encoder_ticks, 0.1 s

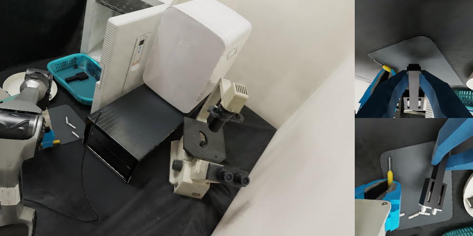R joints 48 101 -75 1 66 26, 255 -43 17, 5 -2 -100, 40 92 0, 10. L joints -6 62 -28 -53 46 22, 230 88 48, 37 -57 -73, 69 69 -19, 15. Camera -108 -560 879, 71 23 -67, 57 -75 35
2597,3202,1200,2061,2797,2345,10,1981,2759,1732,1446,2575,2298,15

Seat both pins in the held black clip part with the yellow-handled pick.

2569,3091,1267,2032,2699,2417,6,1984,2806,1662,1504,2632,2249,10
